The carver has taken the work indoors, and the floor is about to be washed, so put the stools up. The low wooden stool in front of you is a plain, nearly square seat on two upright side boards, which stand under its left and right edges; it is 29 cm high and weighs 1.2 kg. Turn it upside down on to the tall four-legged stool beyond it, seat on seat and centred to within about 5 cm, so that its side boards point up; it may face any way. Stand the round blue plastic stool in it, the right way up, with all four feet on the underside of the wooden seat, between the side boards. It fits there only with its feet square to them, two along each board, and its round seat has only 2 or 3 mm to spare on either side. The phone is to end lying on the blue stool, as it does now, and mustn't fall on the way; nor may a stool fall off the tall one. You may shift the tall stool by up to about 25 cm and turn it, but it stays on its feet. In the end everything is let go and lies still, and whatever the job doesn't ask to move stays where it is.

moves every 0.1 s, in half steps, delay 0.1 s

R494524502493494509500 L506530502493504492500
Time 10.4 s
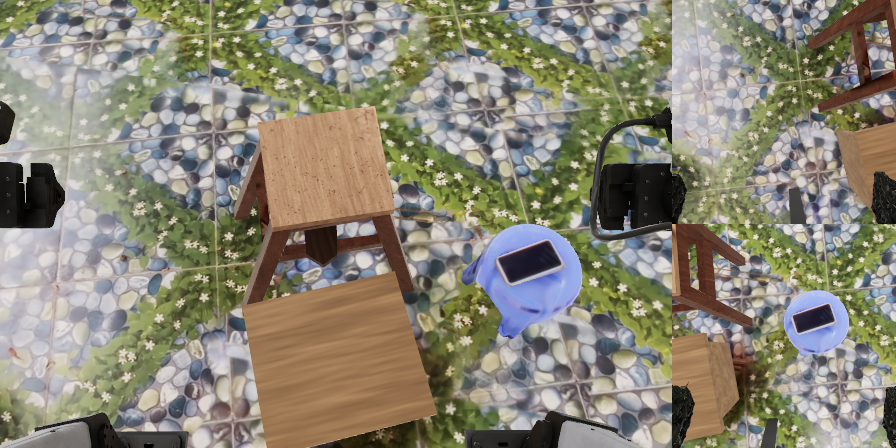C566 R583638319499587550600500502094 L407642321500590544600501500094

R488548505485488515500 L512560503489508483500
R484562507481486519500 L516572505486512479500
R478570508480482524500 L521574507488514473500
R474568508482480527500 L527572512492516471500
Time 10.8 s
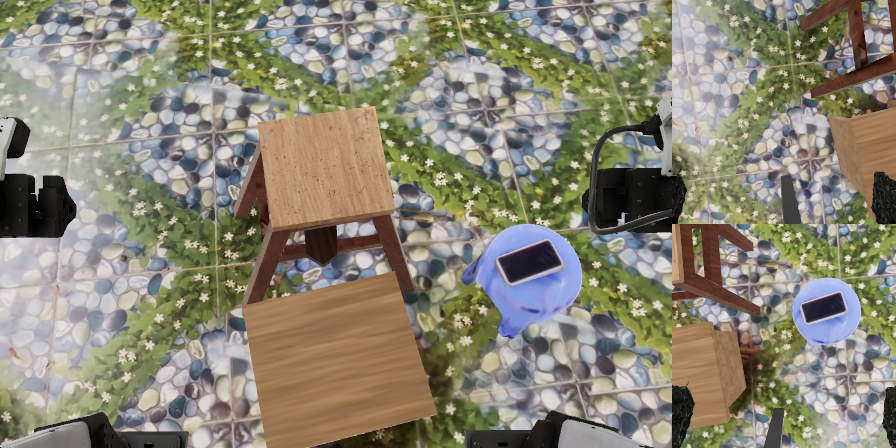C566 R583644320493590543600506504094 L408651320505593536600495499094

R474562508484478529500 L529574510492518469500
R472564508486478531494 L531576510492518467494
R471566508486478533494 L533576508493518464494
R470562506486480533500 L532572506494516466500
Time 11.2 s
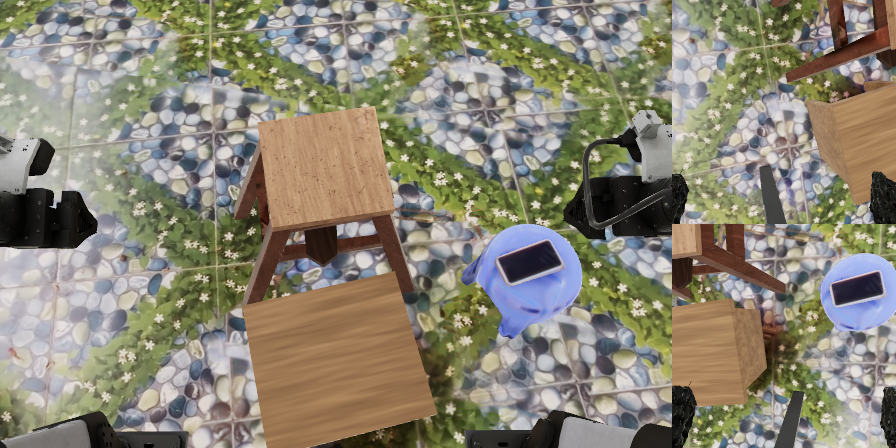C566 R581655320479593531598519510090 L410664320520594528598481495091

R470562506486480535500 L534574502495516464500
R468564504487480537500 L536574501495516462500
R468562502488482535500 L536570499495516462500
R468562500489482537500 L538570497495516460500
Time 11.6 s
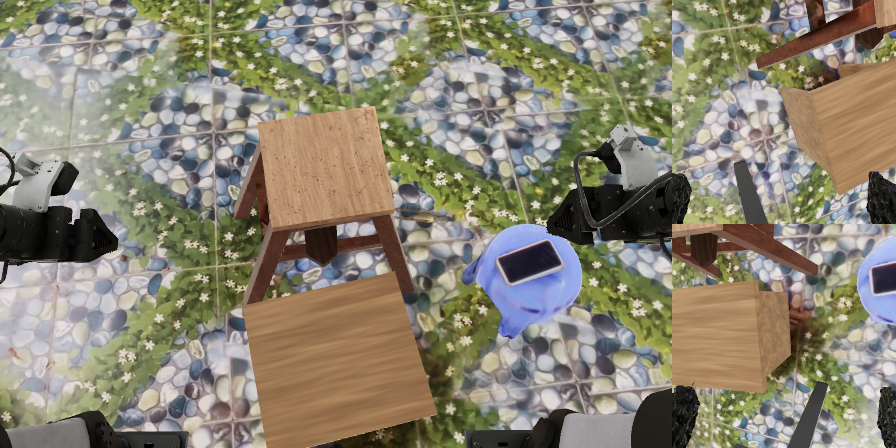C566 R578666321464591520593534515089 L414677319535591520594466491089

R468564500489482539500 L540570493497514458500
R470562498489484539500 L537568491497512458500
R468566496489484539500 L539568489495512458500
R466566494489484541500 L541566489497512458500
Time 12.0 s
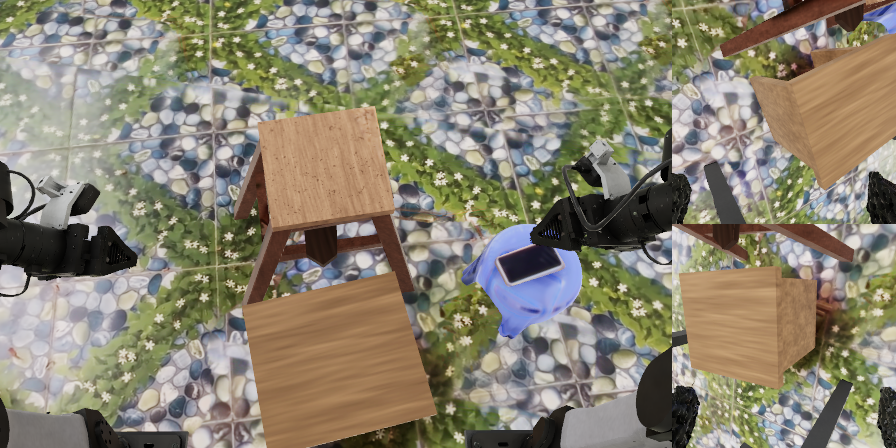C566 R575678322450586510586548518089 L418690317550585513586451489089

R465566492489484541500 L543564487497512458500
R465570488487486541494 L545564481497512456495
R465572484487486541494 L545564479497510456495
R465570482489486541500 L544562477497510456500
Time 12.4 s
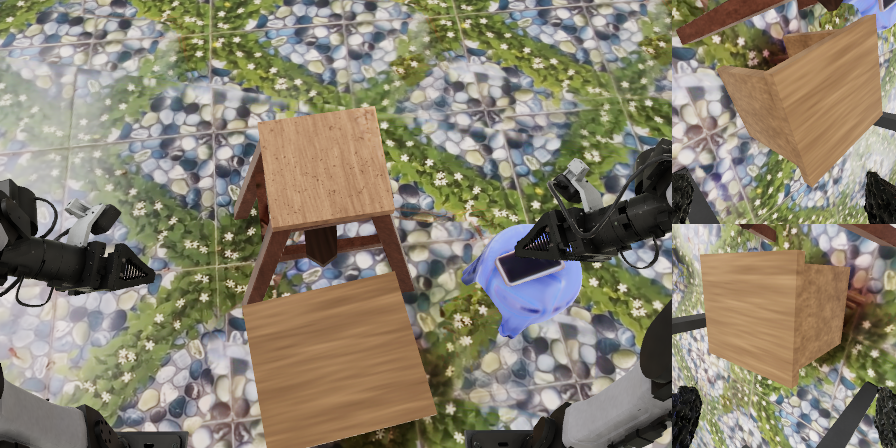C566 R572691321437577499576562520085 L422703314564577505576437488086

R464570478489488541500 L544558473497508456500
R462568473487488541500 L544554471497508458500
R462568471487488541500 L546554467497506456500
R468544476490492533500 L536532475499504464500
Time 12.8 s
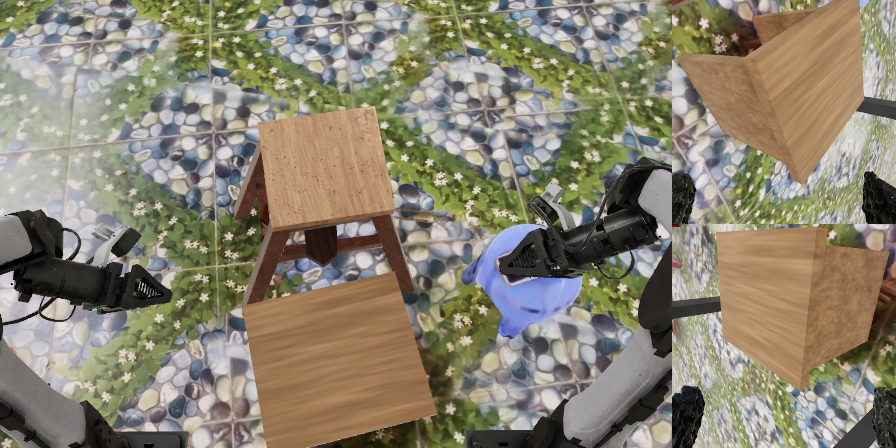C566 R568705318426566488564574520084 L428716310576565497564424488085

R466542470490492533500 L538530473497502464500
R463542465488492533500 L540528469497502464500
R459556457483490537500 L545540457493502460500
R463544461482492533500 L539528461491502465500
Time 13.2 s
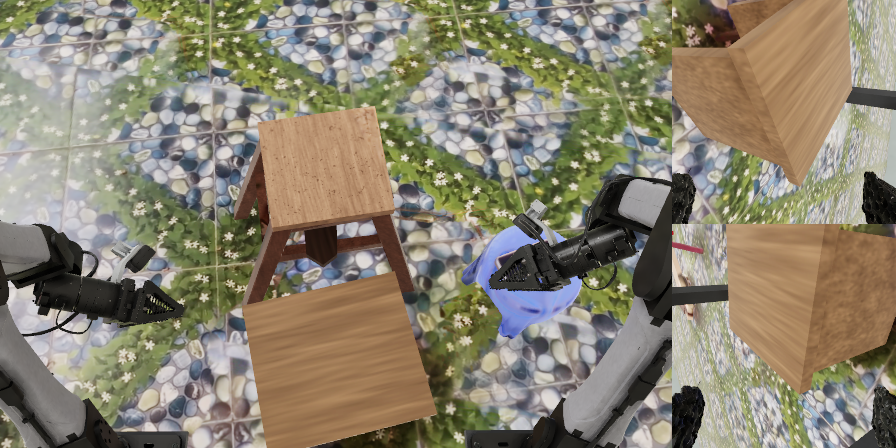C566 R565715315420557482554582521084 L432725306583555493554417487085

R463538459484492533495 L539522461493500464494
R461536457484492533495 L541522461495500464494
R456546449481490537500 L547530453491502461500
R461532459484492531500 L537516461492500467500
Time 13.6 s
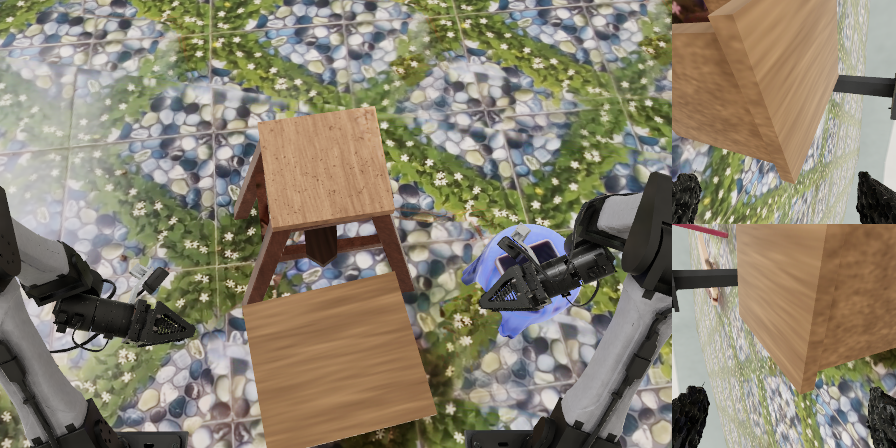C566 R562726309415546474543589517079 L437733299589543488542410489079

R463528461486490531500 L536514465494498466500
R465528462486490533500 L538512465495498464500
R463538455481490537500 L543520453491500461500
R460538439473490542495 L548520442487500459495
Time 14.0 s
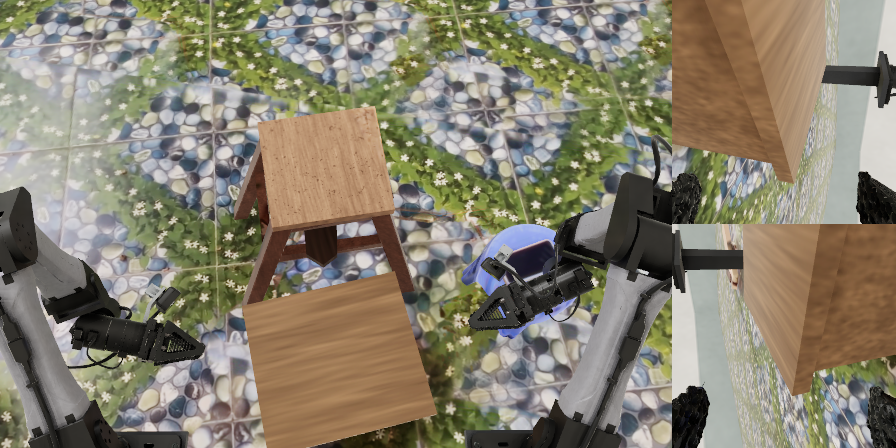C566 R558737303413535466531594516079 L441741293594531486530405491079

R462524439473490542495 L546510447487498461495
R464508446473492538500 L543500451483498461500
R469490458474494534500 L533488464484496467500
R471480464474496530500 L528482474482494471500
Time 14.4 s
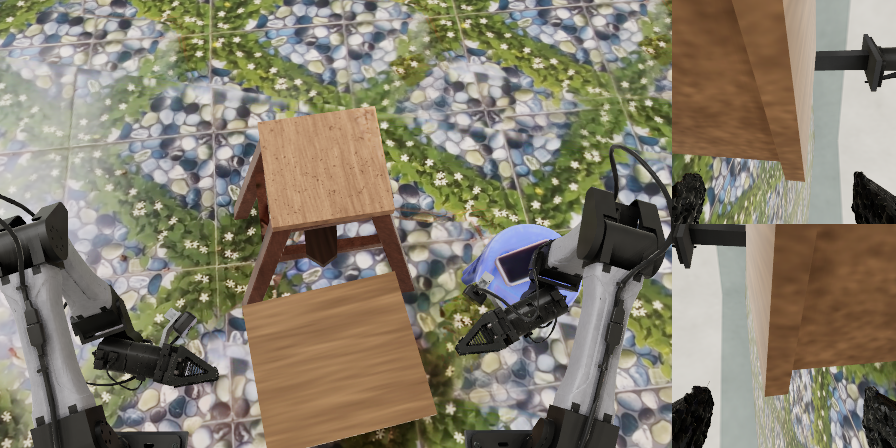C566 R554749295412522459517597514075 L446750285597518483516402490075

R474474470472498526500 L527476480482494475500
R474470472472500524500 L525476484480494479500
R476466476470500522500 L523474486479494481500
R476464478471500520500 L519472489479494483500
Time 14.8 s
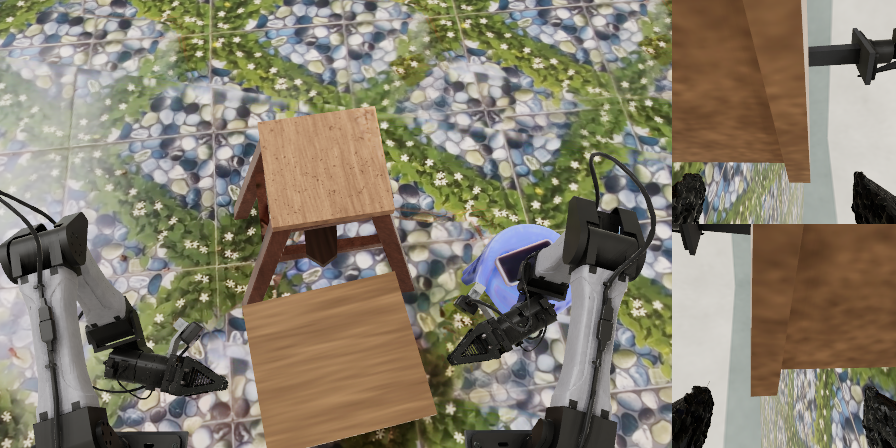C566 R552753292412515456510599514075 L450752282598511482509401489075

R479464481471502518500 L517474491477494484500
R478462479471502518500 L517474489477494484500
R481464481469502516500 L517476489477496484500
R483464481469502516500 L515472489477496486500
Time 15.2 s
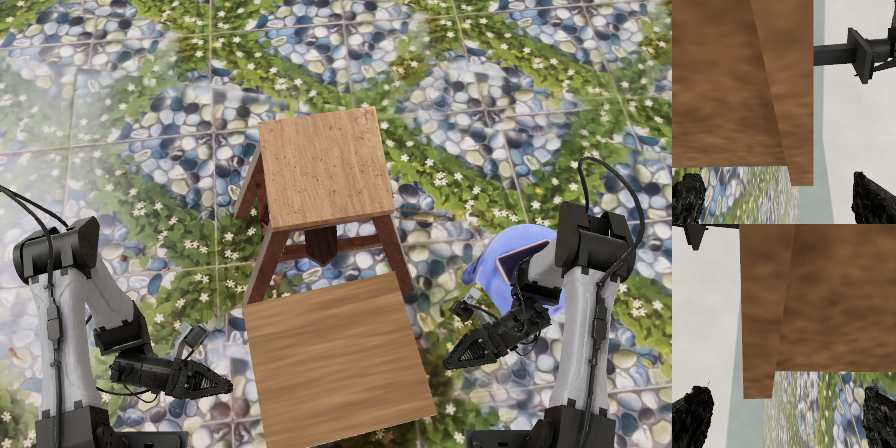C566 R551755290412512454507599513075 L451754280598508482506401490075

R485460485471502514500 L512470493477496488500
R487454489471502514500 L510466495477494490500
R487452491471502512500 L508468497477494490500
R487452491471502512500 L508468495477496492500
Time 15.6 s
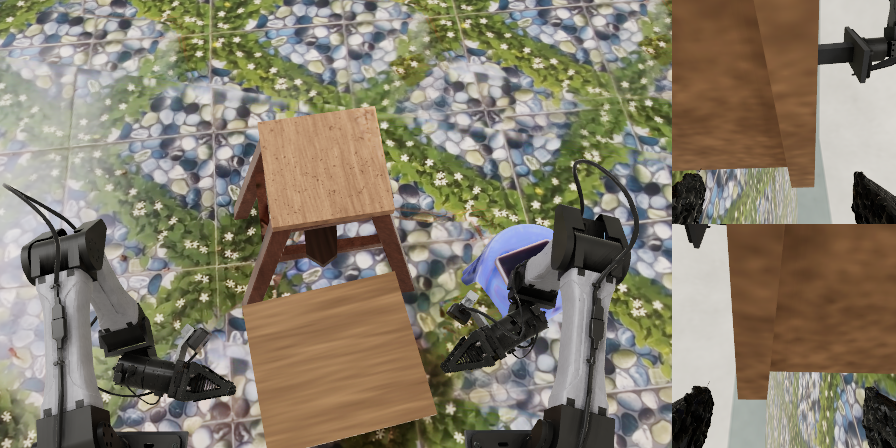C566 R550756289412510454505599512075 L452754280598506483504401490075

R487452489471502512500 L508468493477496492500
R487452489471502512500 L508468493477496492500
R489456491473502510500 L506468494477496492500
R494460496476502508500 L504472494479498493500
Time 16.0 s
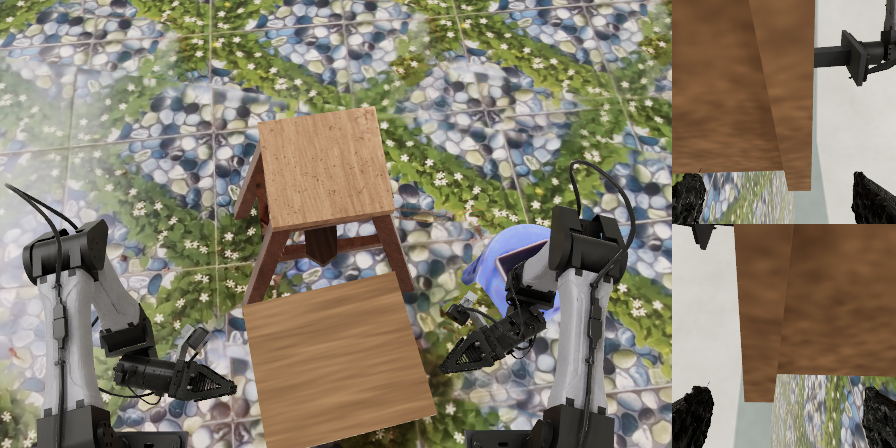C566 R549755288412507454503600509075 L453754280599505484503400491075

R498466500480502505500 L502476494484500495500
R500472500484502505500 L502482496488500495500
R500480498488500503500 L502488496492500497500
R500486498492500503500 L500492496
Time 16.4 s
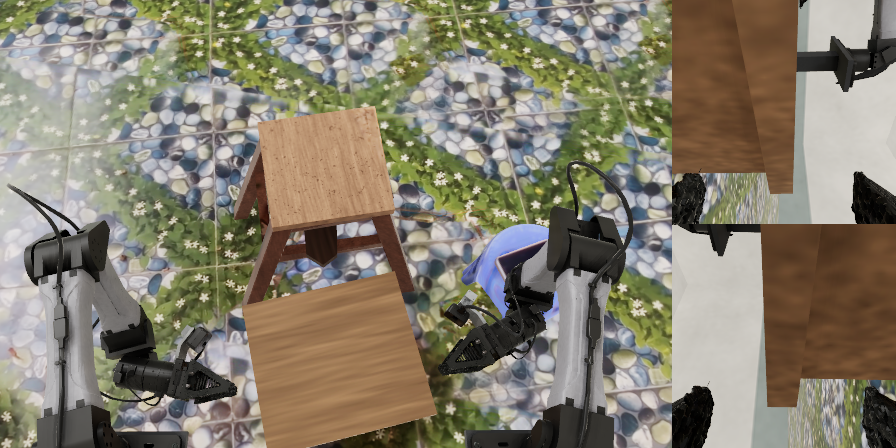C566 R548752288411502454501600502075 L453751280599501485501400498075

R502494500
hold
hold
hold
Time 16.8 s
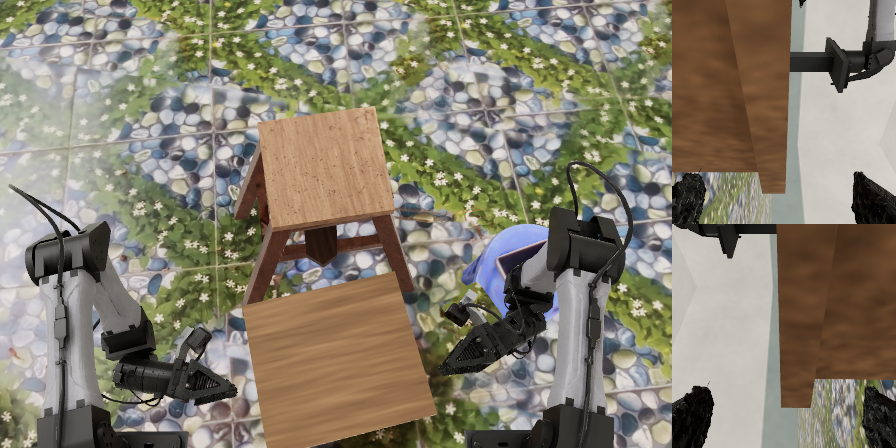C566 R548750288411499455500600499075 L453750279599500485500400500075

hold
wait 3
R481508493502500500482 L518508503502502502482
R465512488502500500482 L534512506502502502482
R461514489504500500491 L539514509502500502491
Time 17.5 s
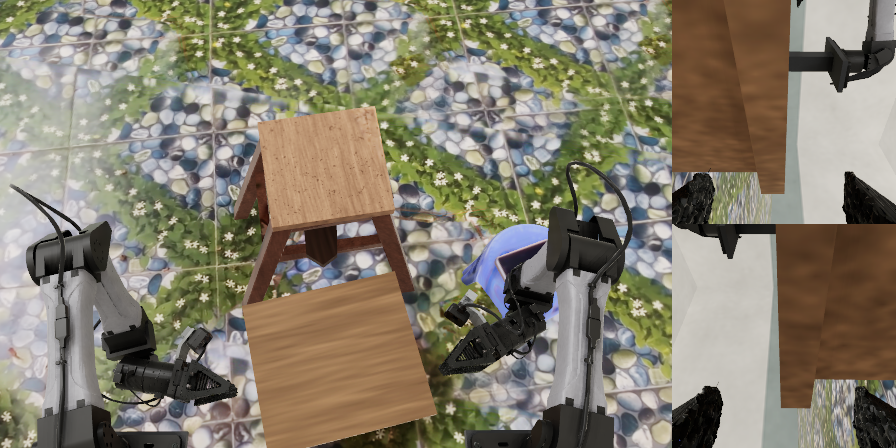C566 R548750288411499454499600499062 L454750279599500483500400500062

R459514489 L537514515
R465514490506502498500 L532514522500490502500
R469514492506504498500 L528514524502490500500
R473514492506504498500 L524514520502492500500
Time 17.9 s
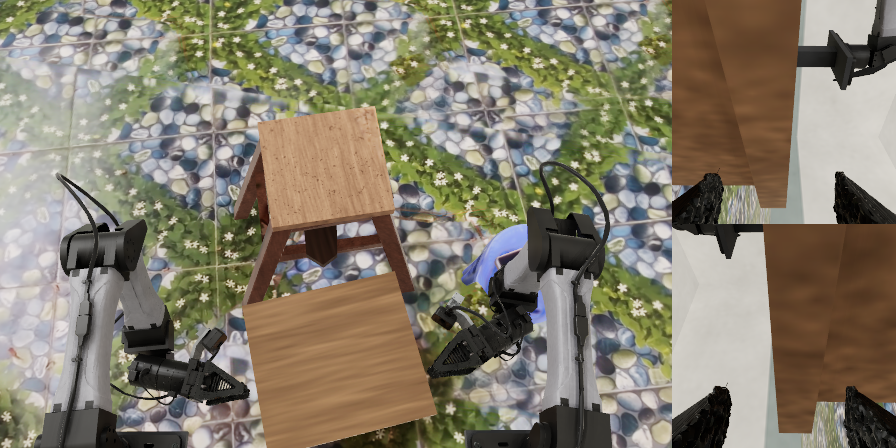C566 R542751287412498453499600498057 L460750279598500481500400501057

R475514494506504498500 L522514523502492500500
R477514492506502500500 L520514523502492502500
R477512492506502500500 L520514521502492502500
R477512492506502500500 L520512521504494502500
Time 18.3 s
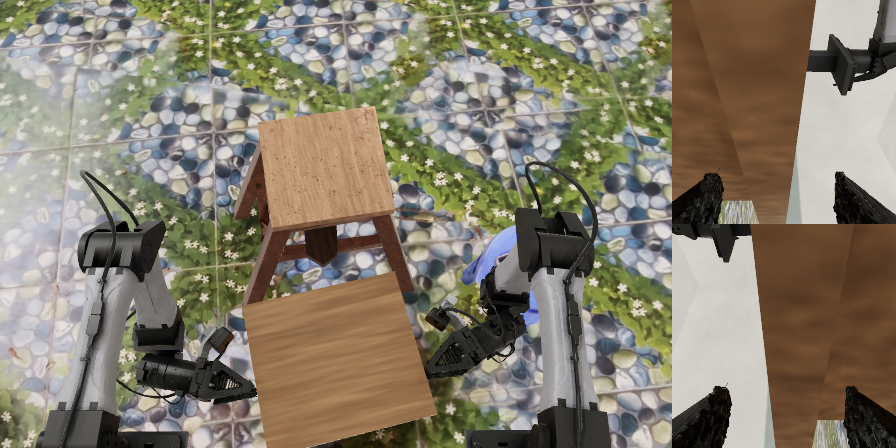C566 R539751286412498453499600498057 L463751279598500481500400502057

R481510493506502500500 L516508523506494500500
R488510495508502499500 L512506523508494499500
R492510495508502499500 L508504528508494499500
R496510494506502500460 L506504526508494499460
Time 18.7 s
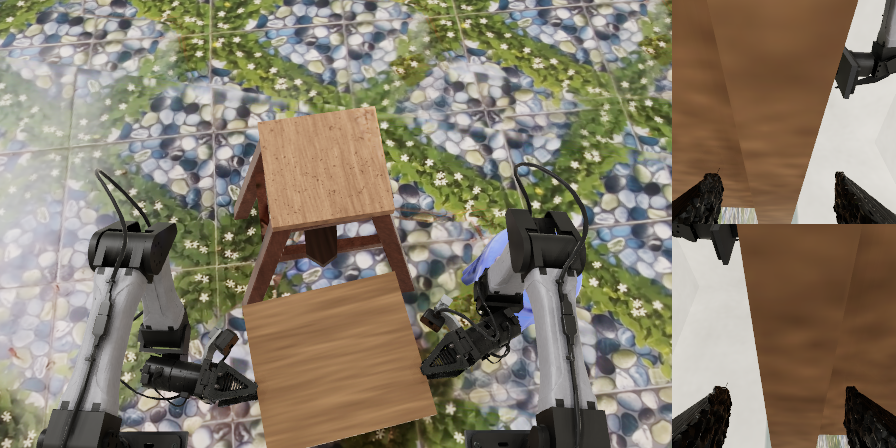C566 R537751286411498454499600497057 L464752279598500482501400504057

R495510492508500499460 L504502524510496499460
R495510492508500499463 L504502524510496499463
R500500500500500500500 L500500500500500500500
hold
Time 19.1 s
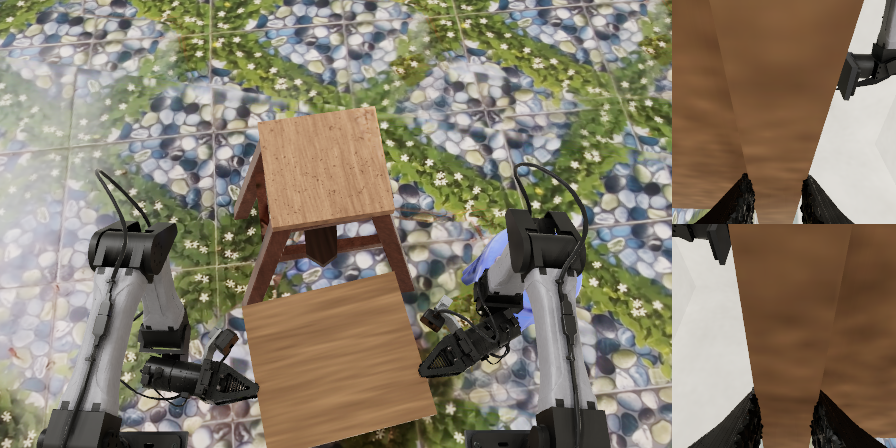C566 R537752286411499454499600500025 L465752279598500482501400504025

hold
R500500500500500500514 L500500500500500500514
L500500500500500500518
R500500500500500500496 L500500502500500500517
R500500500500500500487
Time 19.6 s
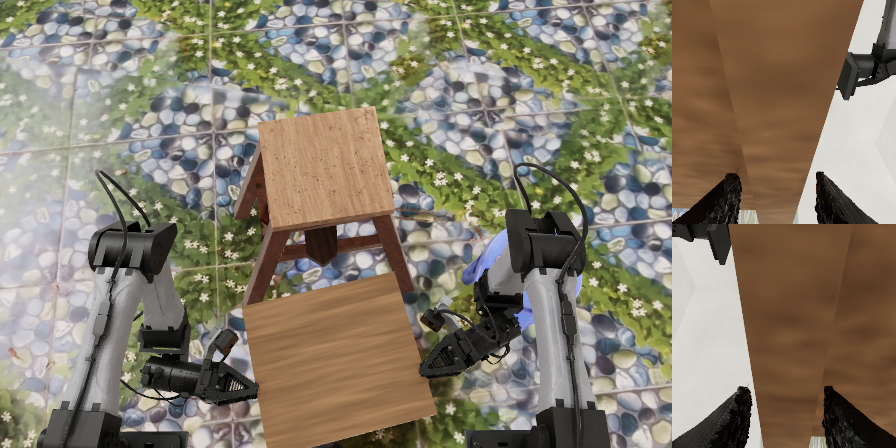C566 R537752286411499454499600500034 L465752279598500482501400504041

R500500500500500500494
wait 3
L500500506502498500500
L499500512506498500500
L501500518508498499500
L506500522510496499500
L506500522508496499500
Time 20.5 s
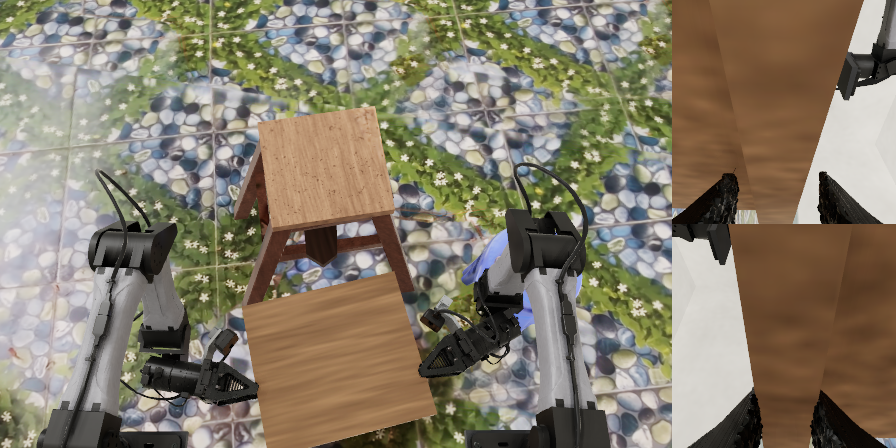C566 R537752286411499454499600500025 L465752279598500482501400504042

L504500522508496499500
L503500516508498499500
L503500514508498499500
L503500514508498499500
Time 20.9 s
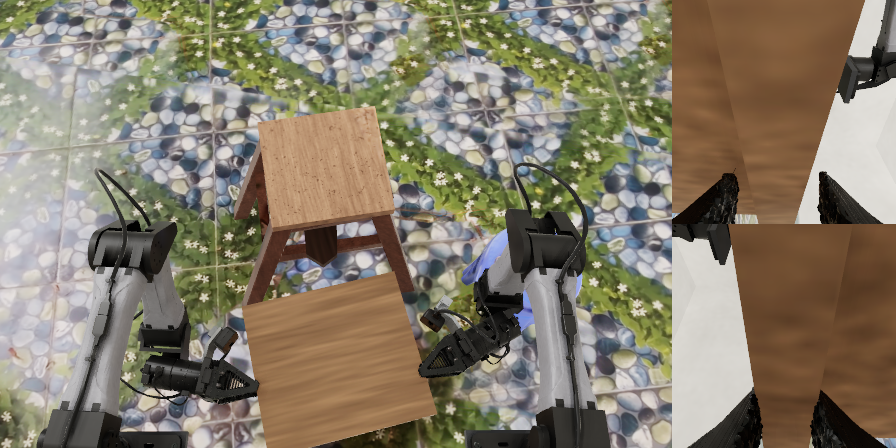C566 R537752286411499454499600500025 L465752280599500483501400503042

L503500514508498499500
L503498512506498500500
L503500508
hold
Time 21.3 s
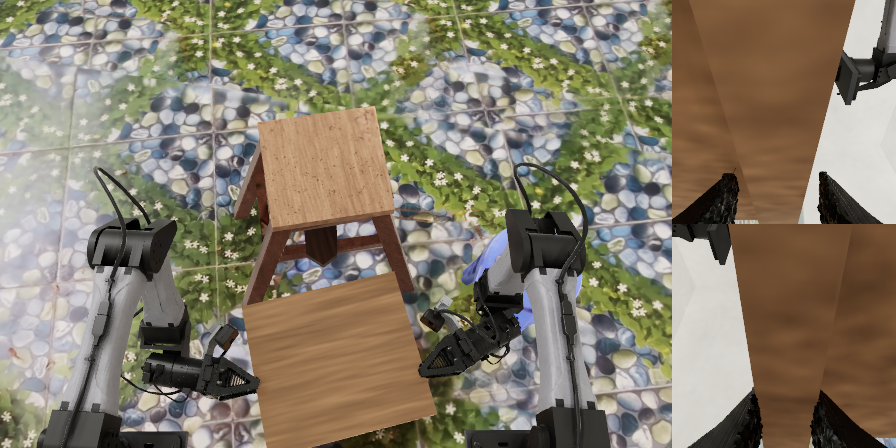C566 R537752286411499454499600500025 L465752281599500484500400501042

hold
hold
hold
L500498498500500500460
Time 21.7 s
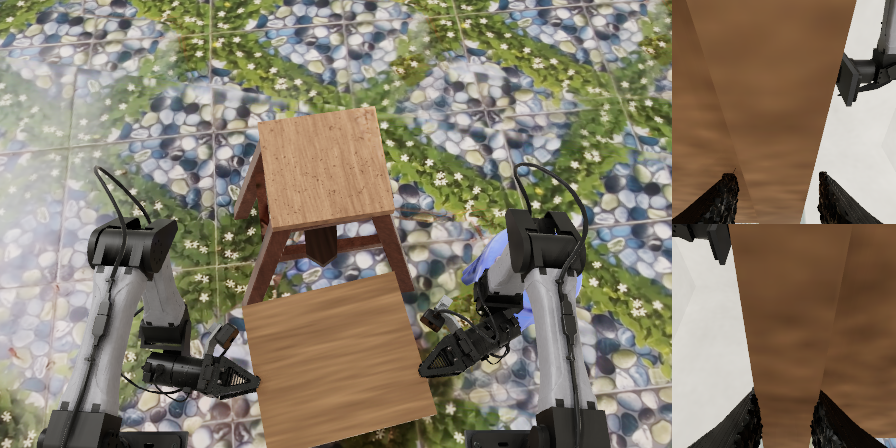C566 R537752286411499454499600500025 L465752282599500484500400500042

L500498498500502500460
L500502500502502500477
L500502500500502500477
L500502500500502500477
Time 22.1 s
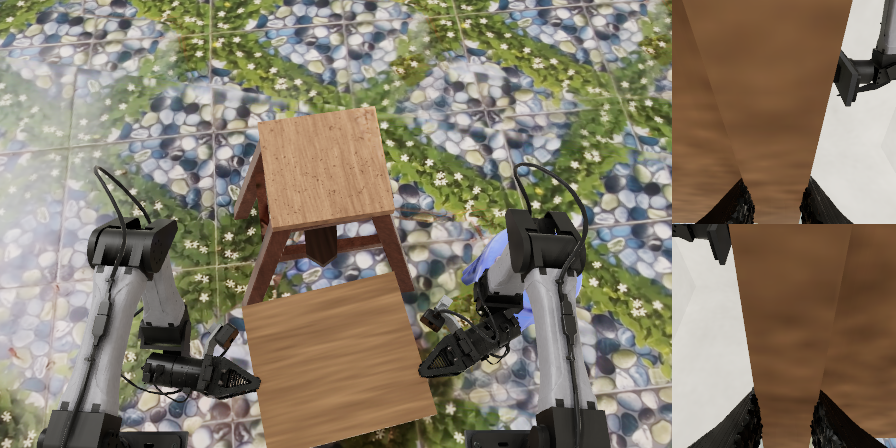C566 R537752286411499454499600500025 L465752281599500485500400500025

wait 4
R500500500500500500475
R500500500500500500475
R500500500500500500476
hold
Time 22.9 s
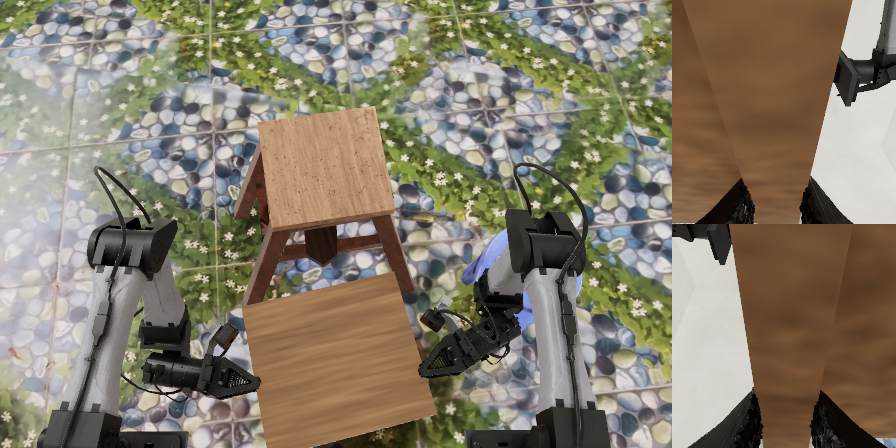C566 R537752286411499454499600500025 L465752282599500485500400500025

hold
hold
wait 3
R498468498 L498468498
R496438498 L496436496
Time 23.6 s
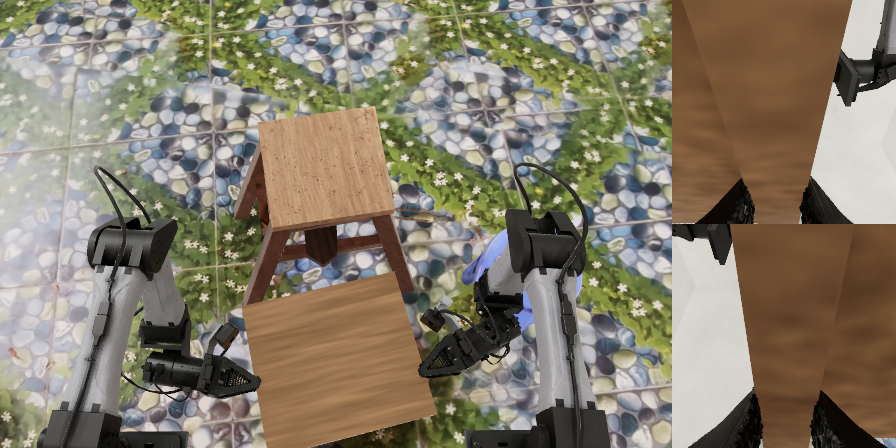C566 R537752286411499454499600500025 L465752282599500484500400500025

R488396495500500502490 L488390495
R480362503500502502490 L480358499502500502490
R472350506504502504490 L474346502506500504490
R468348502506504504490 L470344498508502503490
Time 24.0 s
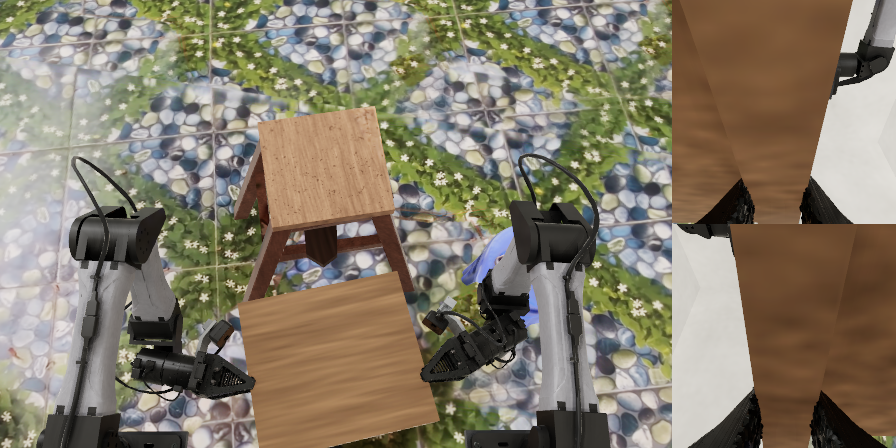C566 R535739283411498455498600500025 L464737280598502482502400500025

R467346492504504502490 L469346490506502502490
R469342482502506502490 L471346482502504500490
R474338474506508498490 L476350476508504495490
R479336465510510495490 L480354471512506493490
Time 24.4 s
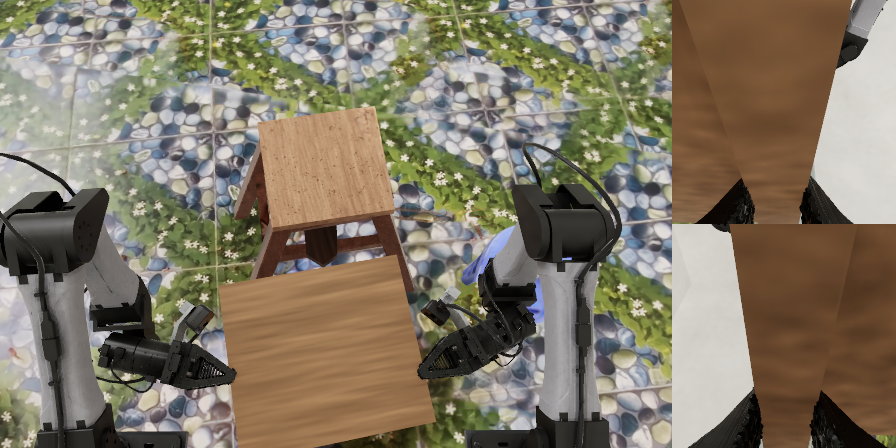C566 R531718281410501457496599510025 L459715280598506479504401490025

R489344461520510493490 L490370471521508490490
R495356458528510492490 L496384472531508488490
R502382466536510493490 L502406478537508489490
R504402470540510495490 L505420484541506491490
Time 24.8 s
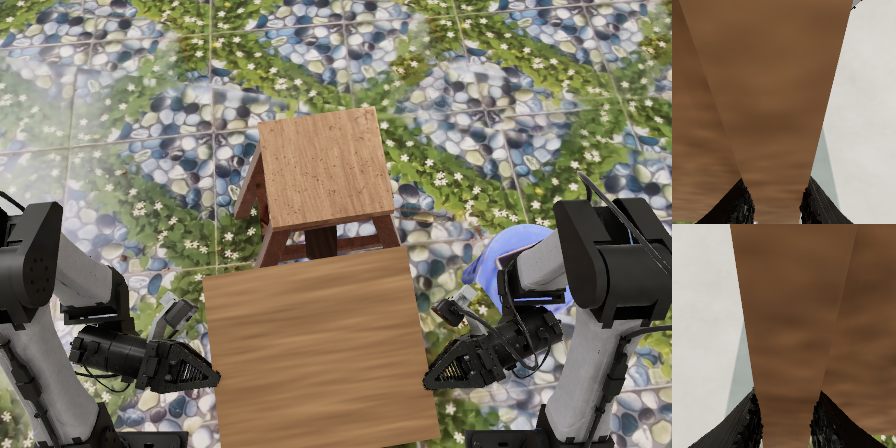C566 R530696274408511462501596527025 L458696276597506476500403474025

R507422479540508497490 L507432491542504493490
R507434485540506499490 L508438495542504495490
R506446496542504503490 L506444500544502497490
R504456500542502505490 L504446504546500499490
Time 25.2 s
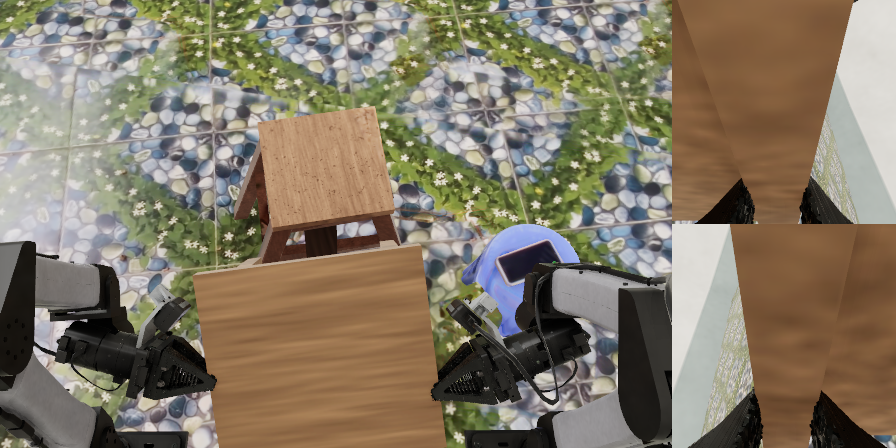C566 R530686271408522468504587550025 L459687275596511475497413451025

R505464508547502507490 L505448510548500501490
R503466514551502508490 L505450516552500502490
R504470524555502508490 L504452524556500502490
R502472532559502510490 L502452530560500504490
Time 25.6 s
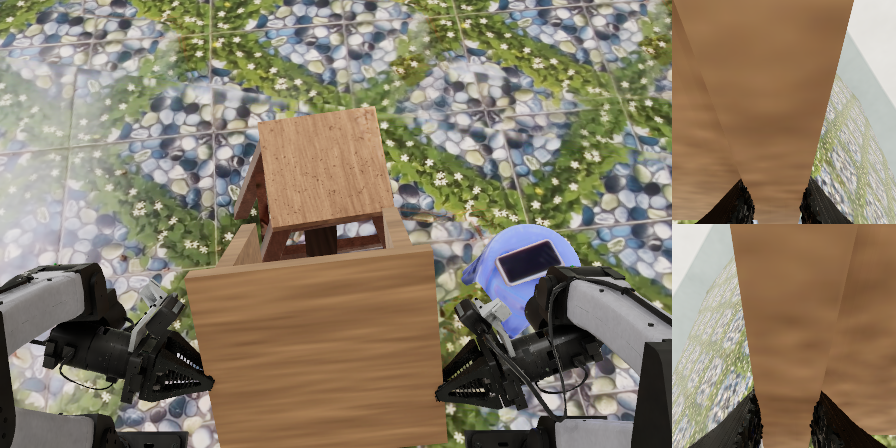C566 R531683271407526473501574567025 L459681274596519478499425433025

R501472540563502510490 L501454536562500504490
R499472548567502509490 L501454542568500503490
R500474556573502511490 L499456548572500503490
R499476566577502511490 L500456554576500503490
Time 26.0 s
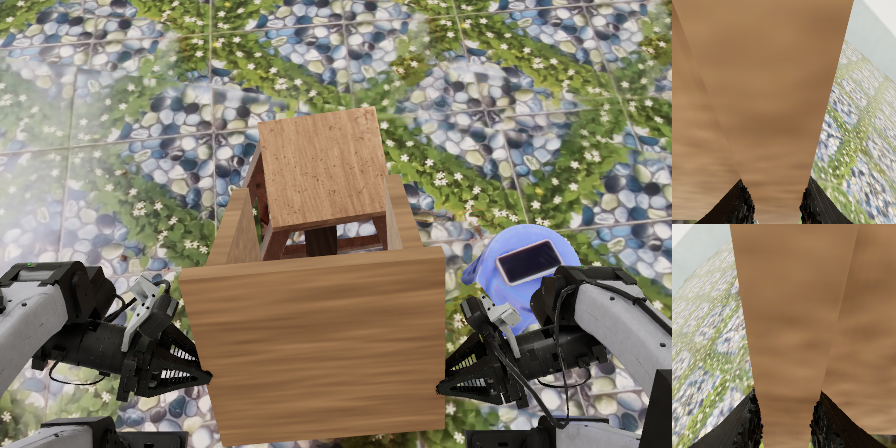C566 R531681273406527478499560580025 L459675276595527482502440420025

R497476576581502512490 L501458564583500504490
R498474586587504512490 L499456570586502504490
R497470596589504512490 L500454580590502504490
R497466604591504514490 L498452586592502503490
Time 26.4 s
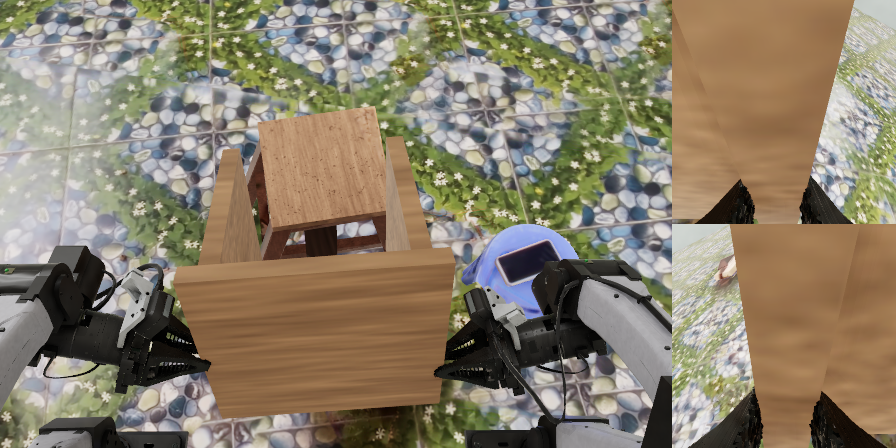C566 R530680279405528484496541591025 L459671280593534489504459409025

R496462617593504513490 L499450596594502503490
R495460625595502513490 L497446602596502503490
R496458635595502513490 L498448612594502503490
R496456643593502513490 L496446617594502501490
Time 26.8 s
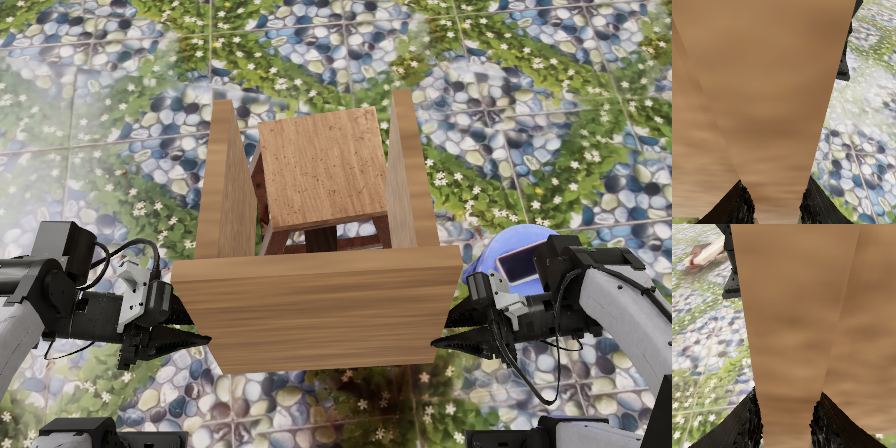C566 R530679290405529491496517599025 L459669289592539497505483402025

R497456625583502512490 L497448602584504500490
R497454627583502512490 L500448606582504498490
R499450630583502512490 L500448610582506498490
R499448630581502512490 L500446612584506498490
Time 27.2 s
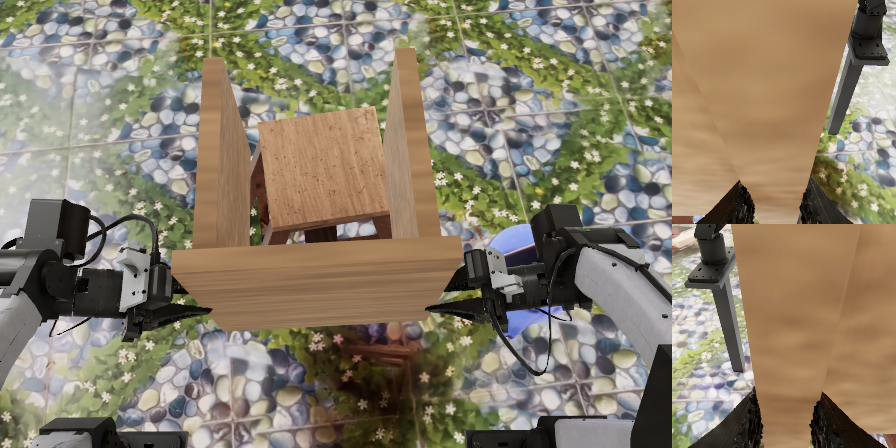C566 R529680302404529496495498600025 L458668298591542505505502400025

R498442639585502512490 L498444618586506498490
R498438642589500512490 L499442620590506498490
R500434642587500512490 L500440618590506496490
R498430646589500514490 L501438622592506495490
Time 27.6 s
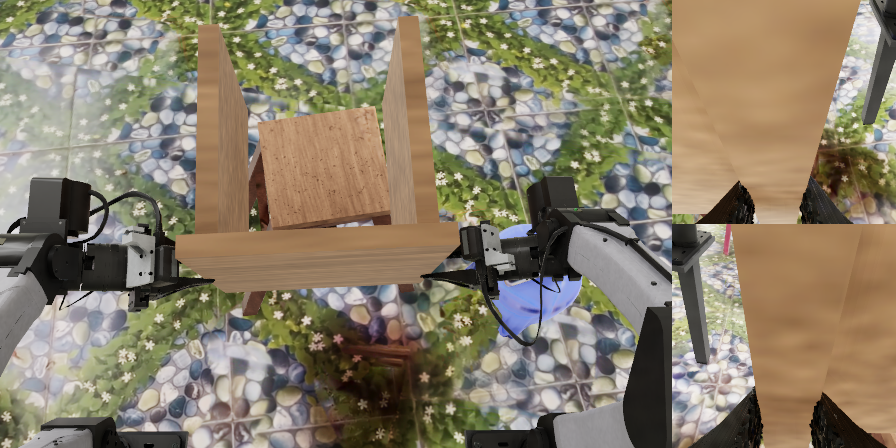C566 R529681314404528501495482598025 L458670309589543512505518402025

R500426646591498514490 L501436622594508495490
R500422642589498514490 L500434618592508495490
R500418644591498514490 L499432620594508495490
R500414642595498513490 L499430620596510495490
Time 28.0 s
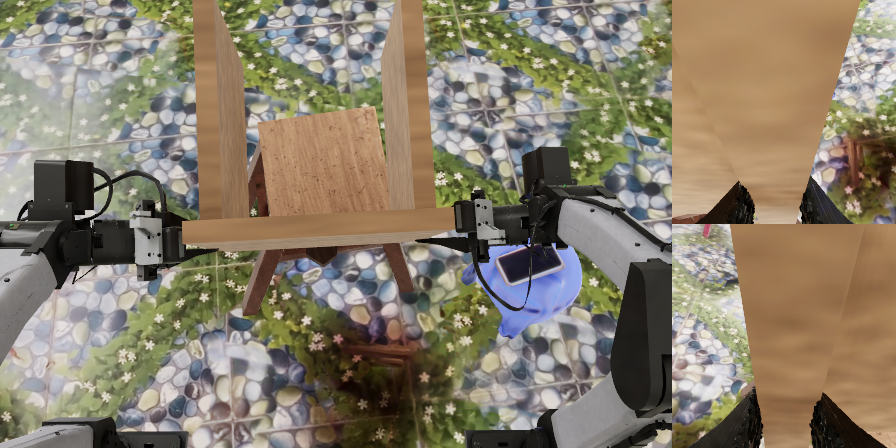C566 R528683329404528505495465593025 L458672320589542520505535406025

R500410616585498514490 L501426598586510496490
R502406608581496514490 L502422590584510494490
R500402614585494514490 L501422594588510496490
R501402632593494513490 L500426610594510495490
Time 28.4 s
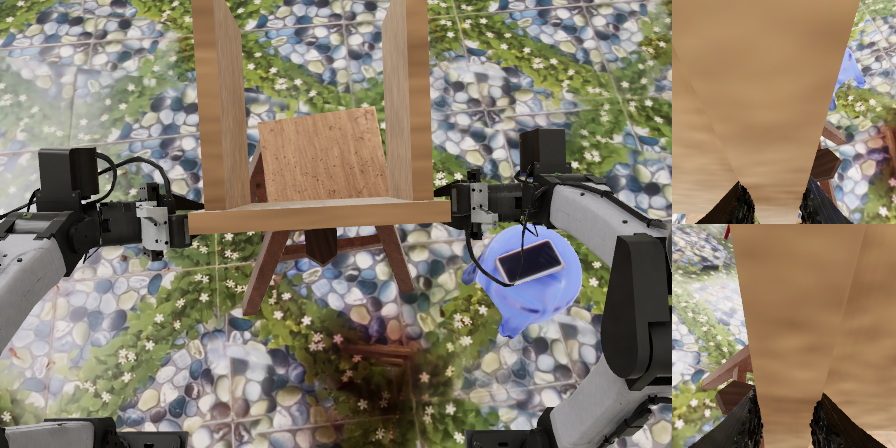C566 R528684340404526509495451587025 L457673330588539527505549413025

R502404608583494512490 L501426592586510496490
R503398592579494512490 L502422578582512494490
R503392600587494512490 L500418582588512496490
R501394620595492513490 L499424600598512497490
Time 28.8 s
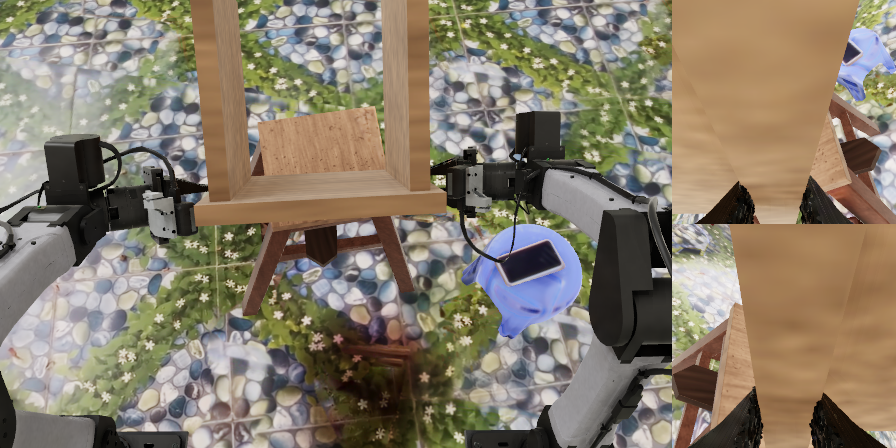C566 R527685350404524512495439579025 L457675338588536532505560420025

R501396602587492512490 L502422584588512498490
R502392580579492510490 L503416566582512496490
R502382586587492512490 L501414570588512498490
R502382608599490511490 L500420590600512499490
